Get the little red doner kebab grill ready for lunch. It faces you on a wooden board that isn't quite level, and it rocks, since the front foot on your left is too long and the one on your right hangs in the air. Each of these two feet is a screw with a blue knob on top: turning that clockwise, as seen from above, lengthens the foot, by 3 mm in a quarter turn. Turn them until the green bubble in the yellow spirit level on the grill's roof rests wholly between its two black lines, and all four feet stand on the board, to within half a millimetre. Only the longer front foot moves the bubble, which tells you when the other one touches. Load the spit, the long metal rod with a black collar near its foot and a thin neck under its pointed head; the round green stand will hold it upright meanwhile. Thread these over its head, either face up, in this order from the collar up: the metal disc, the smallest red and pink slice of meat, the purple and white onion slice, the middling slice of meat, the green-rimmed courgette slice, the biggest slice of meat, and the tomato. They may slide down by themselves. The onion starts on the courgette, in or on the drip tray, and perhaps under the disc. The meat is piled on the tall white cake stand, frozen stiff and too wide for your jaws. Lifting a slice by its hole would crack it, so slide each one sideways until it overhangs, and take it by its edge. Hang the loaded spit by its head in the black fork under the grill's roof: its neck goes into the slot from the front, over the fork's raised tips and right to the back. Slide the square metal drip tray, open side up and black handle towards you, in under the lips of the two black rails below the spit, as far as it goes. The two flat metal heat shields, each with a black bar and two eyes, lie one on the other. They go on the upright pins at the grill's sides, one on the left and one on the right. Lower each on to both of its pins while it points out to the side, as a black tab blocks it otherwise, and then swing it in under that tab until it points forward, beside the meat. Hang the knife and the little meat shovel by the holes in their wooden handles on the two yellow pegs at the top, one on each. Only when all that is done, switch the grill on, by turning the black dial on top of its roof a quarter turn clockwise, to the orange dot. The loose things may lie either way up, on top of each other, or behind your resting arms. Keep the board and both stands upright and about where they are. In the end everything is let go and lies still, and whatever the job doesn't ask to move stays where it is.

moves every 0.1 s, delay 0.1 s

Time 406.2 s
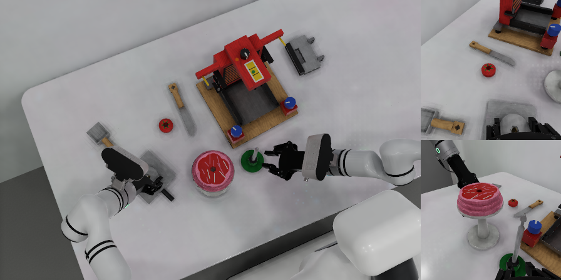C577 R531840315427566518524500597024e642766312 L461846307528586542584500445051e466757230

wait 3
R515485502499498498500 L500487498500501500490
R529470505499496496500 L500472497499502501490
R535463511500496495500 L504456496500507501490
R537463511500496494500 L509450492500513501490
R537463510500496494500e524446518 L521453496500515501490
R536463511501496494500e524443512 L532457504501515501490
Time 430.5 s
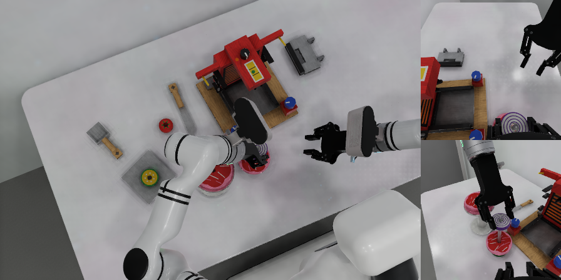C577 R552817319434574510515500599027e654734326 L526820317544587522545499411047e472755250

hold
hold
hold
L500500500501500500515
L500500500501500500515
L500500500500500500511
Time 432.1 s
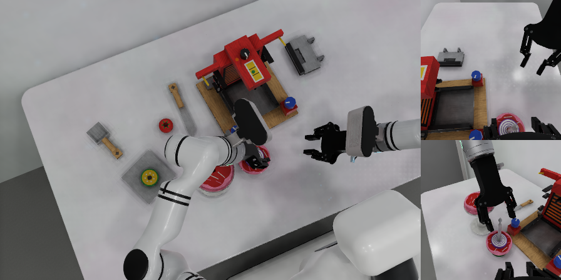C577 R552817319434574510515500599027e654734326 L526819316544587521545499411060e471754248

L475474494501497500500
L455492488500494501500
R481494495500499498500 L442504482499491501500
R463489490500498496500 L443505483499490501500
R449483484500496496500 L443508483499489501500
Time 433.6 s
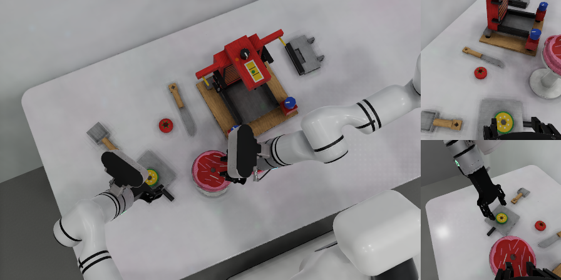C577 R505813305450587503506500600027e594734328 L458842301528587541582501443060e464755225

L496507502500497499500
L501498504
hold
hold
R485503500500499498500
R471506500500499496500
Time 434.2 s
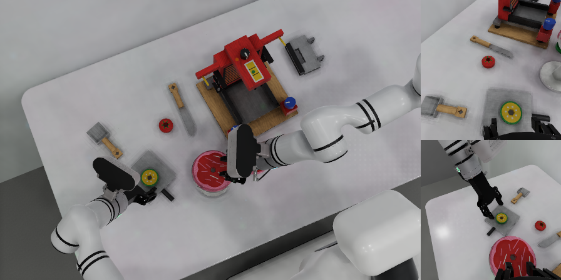C577 R503814306451587503505500600027e591734326 L457843301527587541583500445060e465757227

R477503498
R478504497500500498500
R471506500500499496500
R478503497
R481506496499500498500
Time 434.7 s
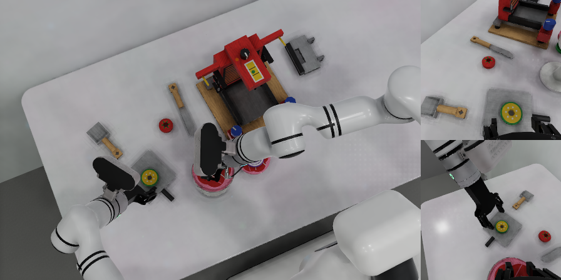C577 R490816306455589502505500600027e579733317 L457843301527587542583500445060e465757227

R477510500500500497500
R483507498
R495510494
R500514498
R507511500
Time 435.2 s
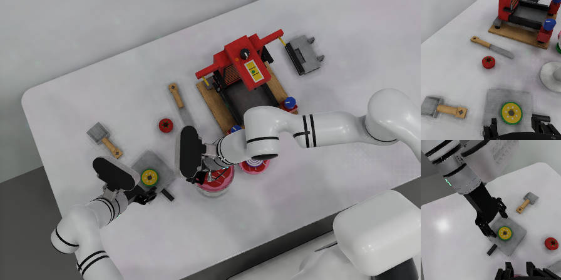C577 R484820306457590502505500600027e572734310 L457843301527587542583500445060e465757227

R513504500
R514500501
R512500503
R510500502
R506500503e504493507
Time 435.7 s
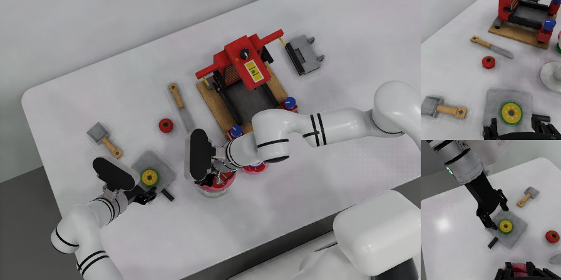C577 R489822305458591502505500600027e576735314 L457843301527587542583500445060e465757227

R506500502e503492506
R506499502
R507499501
R508500502
R506500502
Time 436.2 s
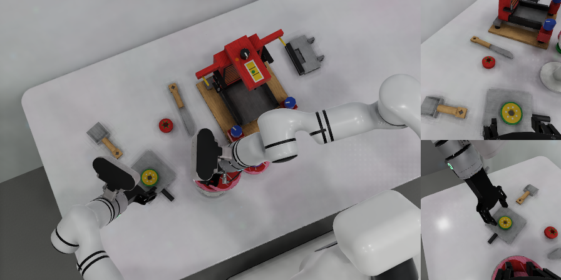C577 R492822305458591502505500600027e578734317 L457843301527587542583500445060e465757227

R503501502
R501501502
R501501501
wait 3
R503489502498503503500
R505477503497507506500
R519477508491517515500
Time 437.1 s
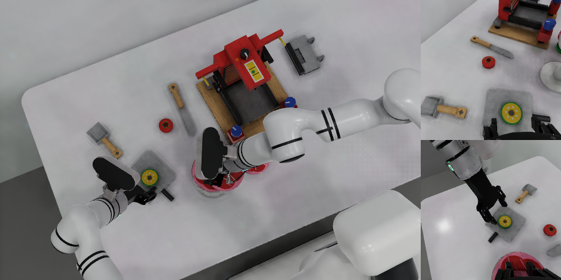C577 R494817305454589502510503599027e587736321 L457843301527587542583500445060e465757227

R534483509486525523500
R545492512482525524500
R541491509479524526500
R537497507475524525500e605576461
R534502503473523525500e596568435
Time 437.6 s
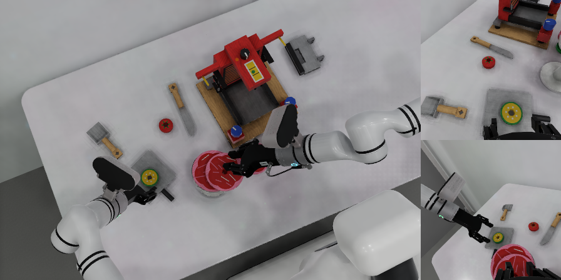C577 R509811308424565503538540583027e619751326 L457843301527587542583500445060e465757227

R528509500469521526500
R523514497468518526500
R517520496468515525500
R512521492467512526500
R509522491467508527500
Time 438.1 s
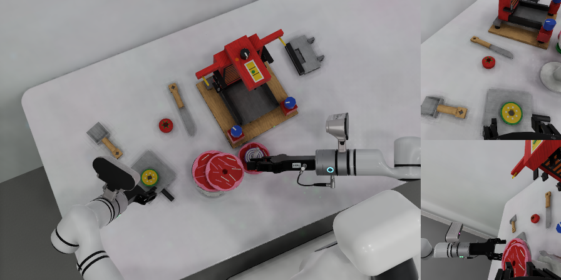C577 R520816307404526505526590534027e647772299 L457843301527587542583500445060e465757227

R507521490468505527500e443524487
R502510493482501517500e456515493
R498499496494500508500e477507497
R497497499
R499498500
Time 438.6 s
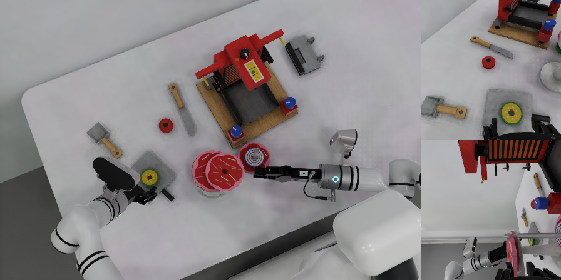C577 R522823304400500506500600500027e633779294 L457843301527587542583500445060e465757227

hold
hold
hold
hold
R492501501
R485501501
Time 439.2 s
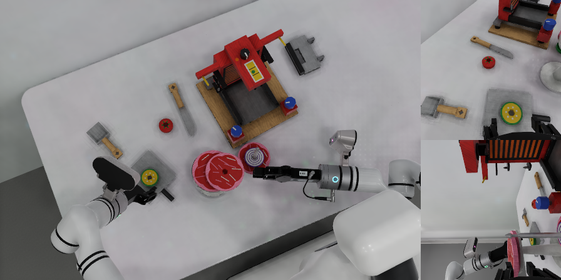C577 R522823304400500506501600500027e632779294 L457843301527587542583500445060e465757227

R485499500
R488498500
R490499501
R490499500
R494500500
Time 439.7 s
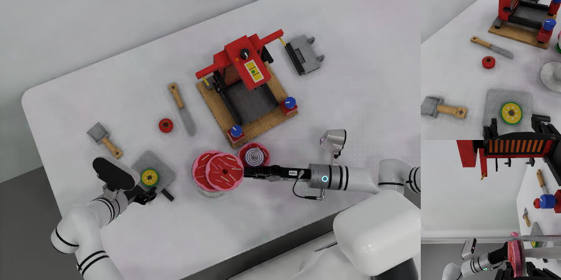C577 R516823304400500506500600501027e628780294 L457843301527587542583500445060e465757227

R494499500
R493499501
R492499501
R493499501
R495499501500500500473
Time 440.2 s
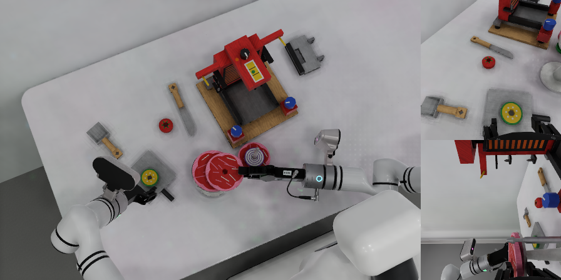C577 R513823304400500506500600501027e625780294 L457843301527587542583500445060e465757227

R498499500500500500473
R499500500499500500484
R500501500499500500492
R500500501500500500492
R500500500500500500492
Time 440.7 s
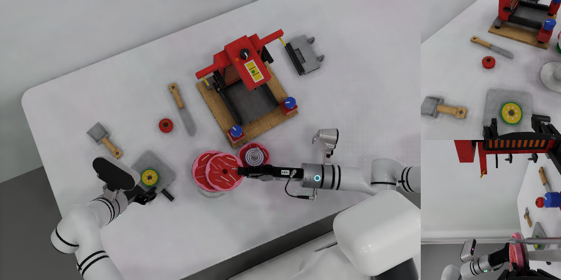C577 R512823305400500506500600500009e625780294 L457843301527587542583500445060e465757227

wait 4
R500486500
R500472500
R517472510
R533483519
R546496526
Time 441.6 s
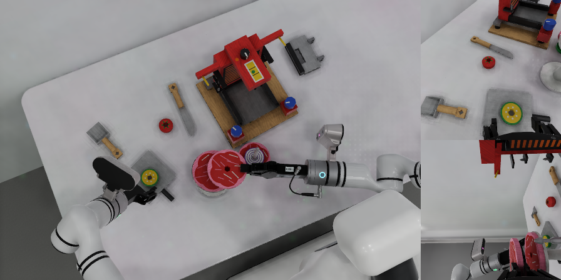C577 R517813307400500506500600500009e636776298 L457843301527587542583500445060e465757227

R550499526
R532502516
R511501505
R500499498
hold
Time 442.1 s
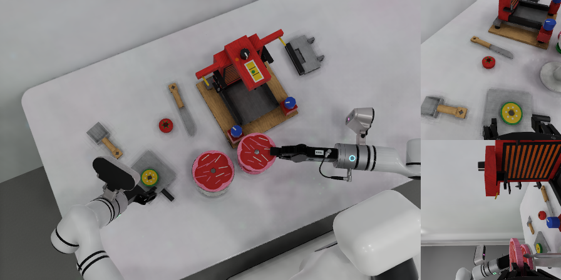C577 R530813314400500506500600500009e645772302 L457843301527587542583500445060e465757227

hold
R500498499
hold
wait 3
R501502506
R502503512
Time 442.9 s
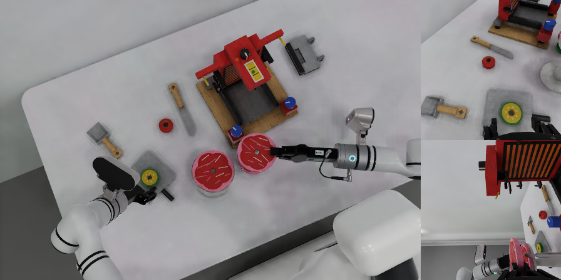C577 R530813314400500506500600500009e644772302 L457843301527587542583500445060e465757227

R501506510
R500506504
R499508500
R499508499e495506492
R498508499e495506492
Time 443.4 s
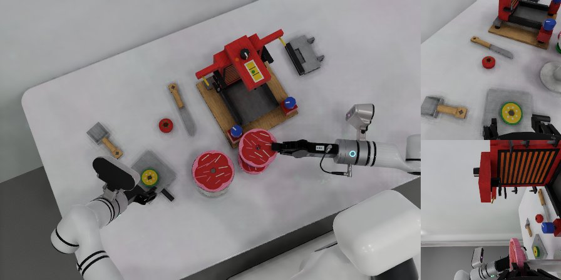C577 R531817317400500506500600500009e641773302 L457843301527587542583500445060e465757227

R499507500
R499507500
R499506501
R499507500
R499504499
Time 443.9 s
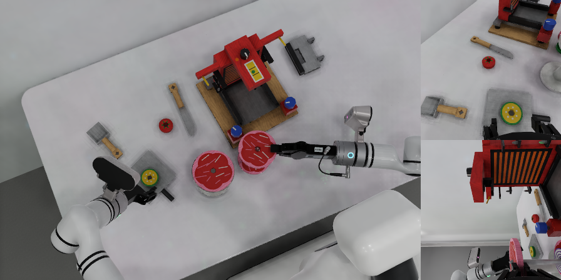C577 R531821317400500506500600500009e638775300 L457843301527587542583500445060e465757227

R499501499
hold
hold
hold
R499500500500501499514 L508503511
R499500500500501499514 L516506522
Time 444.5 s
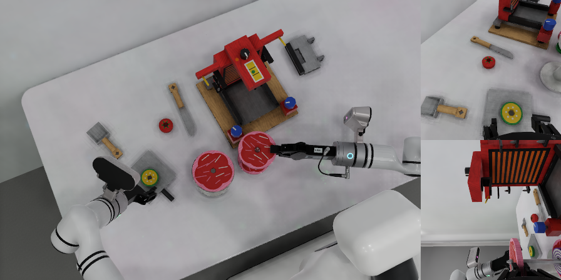C577 R531821317400500506500600500009e637776300 L457844302527587542584500445060e466757227

R501500501500500500512 L515510518
R501501502 L507512507
L501515500
L501514500
R508499499 L501508501500500499472
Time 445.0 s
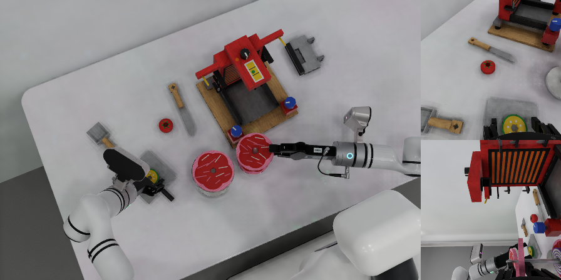C577 R531821317400501506501600500022e638775300 L461850307527587541583500444060e468759232

R514500499 L501502502500500499472
R516500499 L501499502500499500482
R510500499 L501499501500500500490
R508500500 L500501499500501500490
R508499499 L500501499500500500490
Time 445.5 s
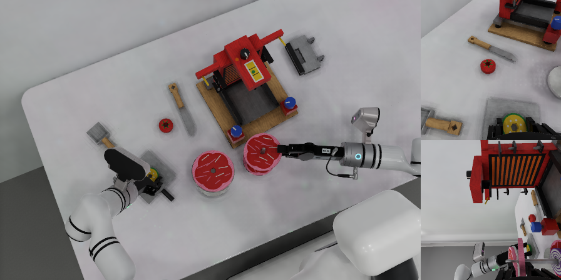C577 R536821316400501506501600500022e641775299 L461851307528587541583500445043e469759233

R509500499e507500495
R509500499e506500494
R508500500
R508500500
R506500501
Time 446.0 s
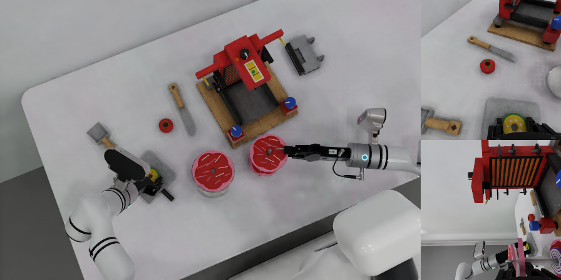C577 R540821316400501506501600500022e643775298 L461850307528586542583500445043e469759233

R504500501
hold
hold
hold
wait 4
R504499500517500489506 L502484500500501500490
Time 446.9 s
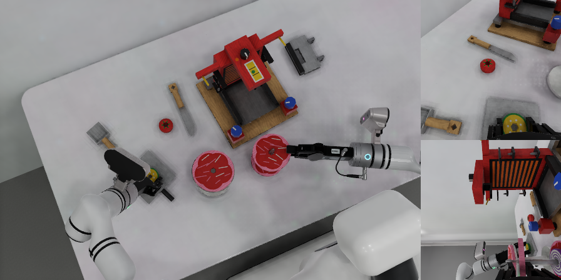C577 R541821316400501506501600500022e647772298 L461850307528587542583500445043e468758233

R508497502534499479506 L504469499500503500490
R515495505539495475500 L513458497500511501490
R516496506538493473500 L522455494499518502490
R514496505538489473500 L530453496499520501490
R514495504537486474500 L532454498500520501490
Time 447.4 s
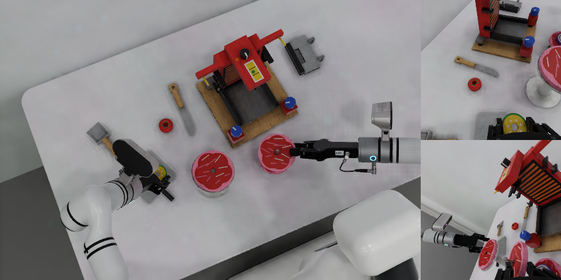C577 R545820317408538508535570562028e662757304 L471831306535587534570500429043e464754230

R513494505536482474500 L539461501500518500490
R511493505534479474500 L544466504500515500490
R511494505533475473500 L550475507501512500490
R511493506532473473500e458449554 L552482509501509500490
R505493507519483485500e474473527 L555489510500507499490
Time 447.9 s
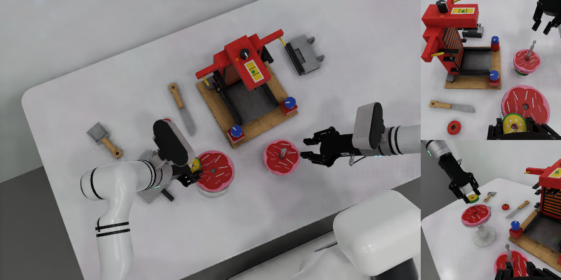C577 R551818318429569509523512597028e659739320 L491817308542587526553500415043e462750234

R500496501504496496500 L556491512501506499490
R500500502 L556492513501506500490
L556492513501506500490
L534495509501504500490
L513498503
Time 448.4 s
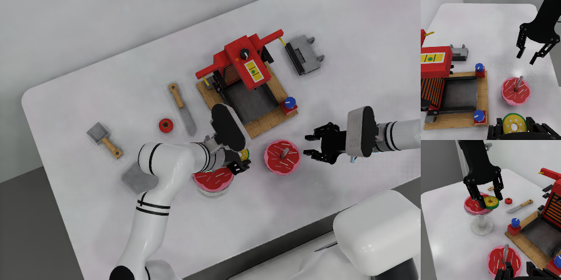C577 R552817318434574510515500599028e654733326 L517813313545587523545500411043e467752244

hold
hold
hold
R515500504500500501500 L509500501
R529500508500500503500 L518500502
R529503509 L516499503
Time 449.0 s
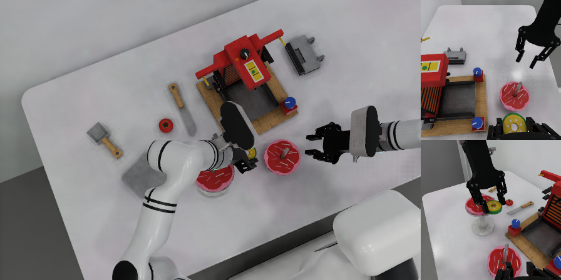C577 R556816319432572509514500599028e658731324 L522813314544587522545500411043e468752246

R530503509501501501500 L516500503
R532500508501500503500 L518501503
R529503508 L516500502
R515503505 L517499503
R504500501 L520500504
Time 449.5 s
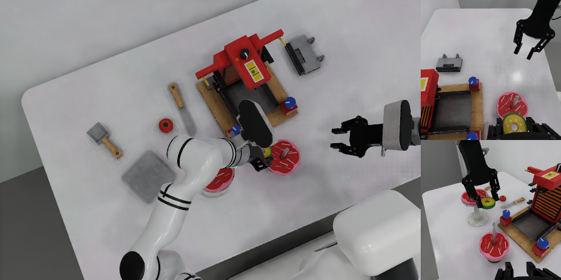C577 R567817322430570510514500599028e669726316 L528813315545587522545500411043e471754249

L526500504
L525500504501500501490
L525500503
L523499503
L516499503
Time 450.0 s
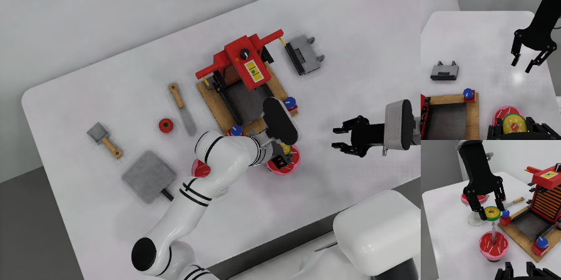C577 R568817322430571510514500599028e669726315 L541814316543587523546501411043e476755254

L507503502
L501507500
L499509500
L500509500
L500509500
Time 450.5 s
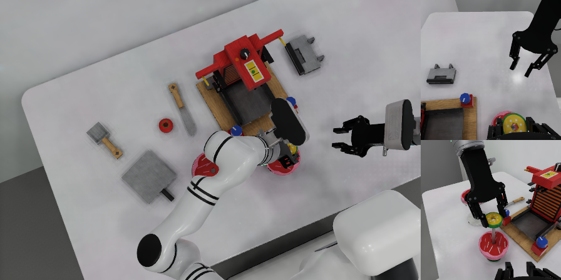C577 R568817322430571510514500599028e669726315 L543816317544587523545501411043e478757255

L500508500
L500508500
L500508500
L499508500
L499505501
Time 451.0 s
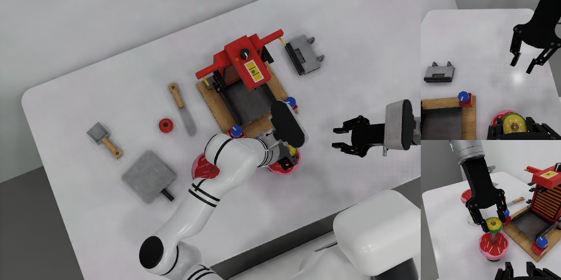C577 R568817322430571510514500599028e669726315 L543820317544587523545501411043e478758254

L499502500
hold
hold
hold
L500500500501500500515
L500500500501500500515
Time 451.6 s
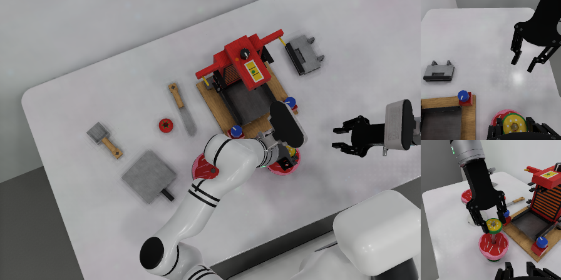C577 R568817322430571510514500599028e669726315 L543820317544587523545501411045e479759254

L500500500500500500512
hold
hold
hold
hold
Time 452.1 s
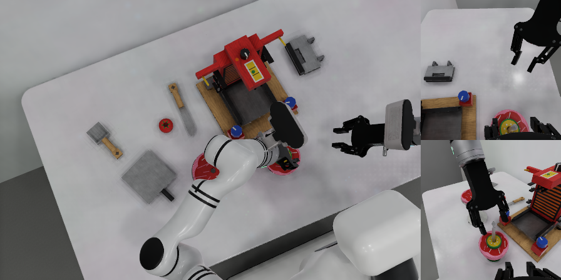C577 R568817322430571510514500599028e669726315 L543821317544587523545502411057e477758253

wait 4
L497483499
L495466498
L476474507503493499495
L456492514505485499495
R478497495499499498500 L443505516506480498500
R457493489499498495500 L443507516507479497500
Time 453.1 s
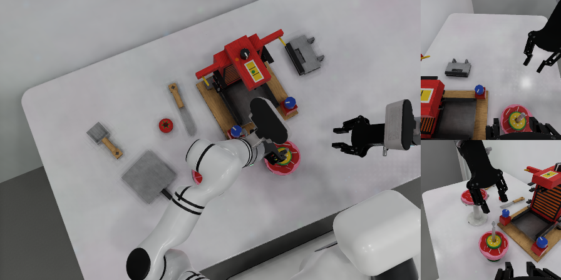C577 R567817322431571510515500599028e666726317 L531812320542585533557504418053e473756248

R442487483499495495500 L443511513506480496500
R443489482499495495500 L444512512506482495500
R443491483500497495500e434519526 L443515510505482495500
R444494482501498494500e431523517 L444516507505483494500
R444498479499498494500 L445518505505484494500
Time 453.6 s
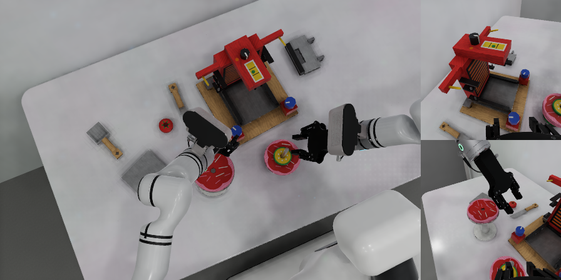C577 R539813316439579508512500599028e635730333 L501817328534575556582506443053e470762229

R444500480499496494500 L445519504505485494500
R443502481500496494500 L447521503505486494500
R444504481500497495500e434508488 L448521503505486493500
R445505480499497495500e439511481 L450525499504488493500
R447508480498498494500 L452527497504490494500
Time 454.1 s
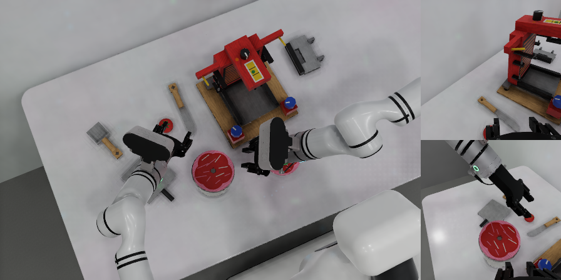C577 R512815309447585505507499600028e604733332 L473828329526567570593503463053e473765224

R468504486499499496500 L458532490502494496500
R489501491 L463535486501497497500
R500502498 L481521491
L497505500
L503497504
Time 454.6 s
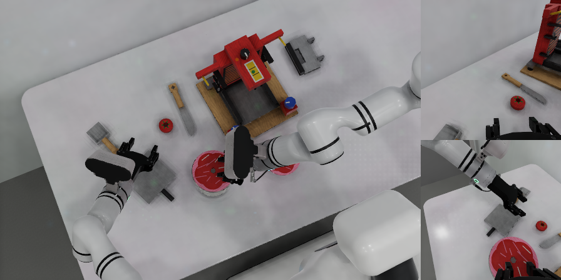C577 R503815305450586503506500600028e592733327 L458839325524564573595500469053e473765230

hold
hold
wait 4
R486503501500499498500
R471506501500499496500
R467504498499499497500
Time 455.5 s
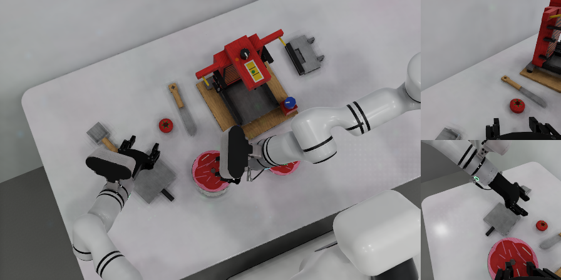C577 R498817307453588504506499600028e587733323 L458839325524564573595500469053e473765230

R467505496499499497500
R465507498499499497500
R468506497499499497500
R482513496
R493518496
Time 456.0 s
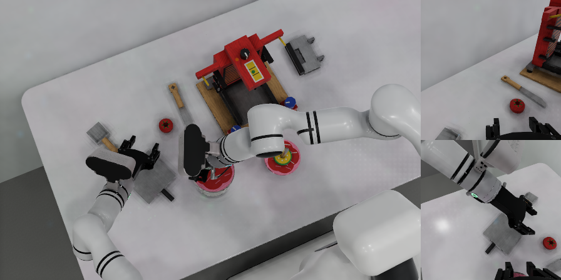C577 R484821307457590502504499600028e573734312 L458839325524564573595500469053e473765230

R499514497
R504505498
R510500499
R512499501
R510499503
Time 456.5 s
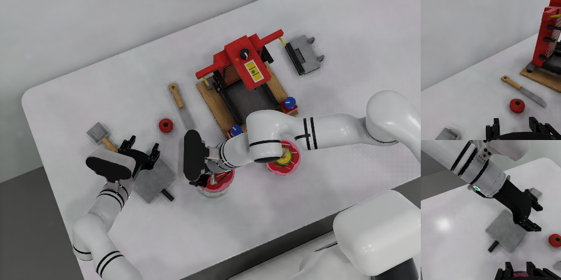C577 R486824305457590501504500600028e573736311 L458839325524564573595500469053e473765230

R508500502e505493509
R508500502e504492508
R507498502
R507498501
R506499502
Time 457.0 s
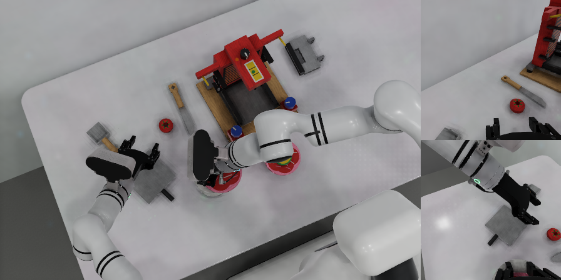C577 R490824305457590501504500600028e576734315 L458839325524564573595500469053e473765230

R503500502
R501500502
hold
hold
R500488502498504503500
R501477503497507505500
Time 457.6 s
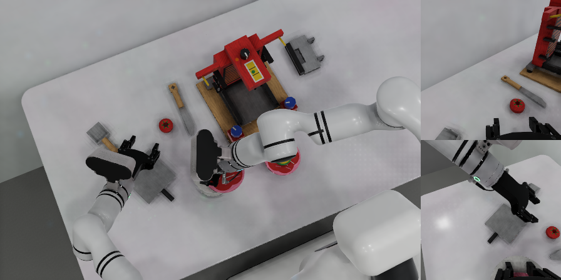C577 R491823305456590501506502600028e581735319 L458839325524564573595500469053e473765230

R511479506491517514500
R521486507485526522500
R531493508481527525500
R530492507479525526500
R531493506475524525500
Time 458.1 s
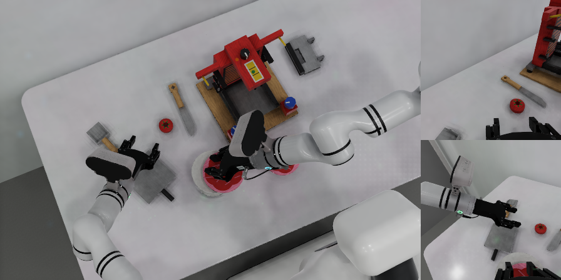C577 R500814307428569503538536585028e607747324 L458839325524564573595500469053e473765230

R531495506473523525500e593572448
R531498505470521525500e582556435
R531500503467519525500
R530507502467516525500
R529512499467513525500
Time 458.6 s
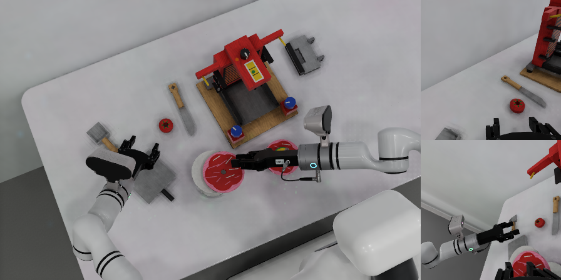C577 R512812308406535504533584544028e640771305 L458839325524564573595500469053e473765230

R526528491468509523500
R521538485471506522500
R511526488485502512500e470514490
R501504493496500506500e485505498
R498495500
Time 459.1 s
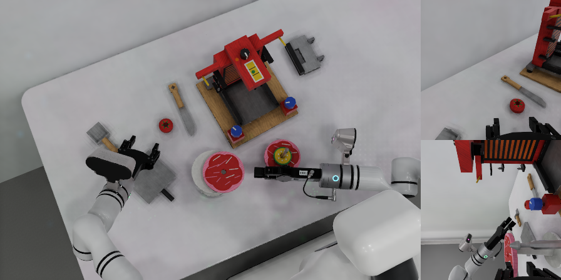C577 R522824304400505506505600500028e638778294 L458839325524564573595500469053e473765230

R499499500
hold
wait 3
R491502500
R484504500
R487502500
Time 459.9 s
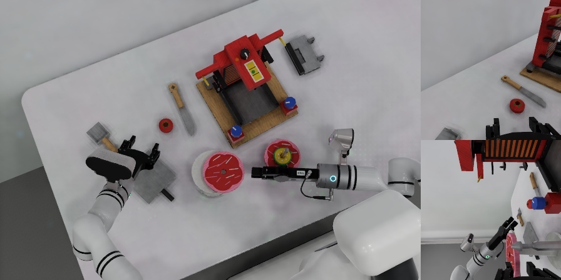C577 R519825304400505506505600500028e634778294 L458839325524564573595500469053e473765230

R489501501
R489501502
R490499500
R492500500
R493501501
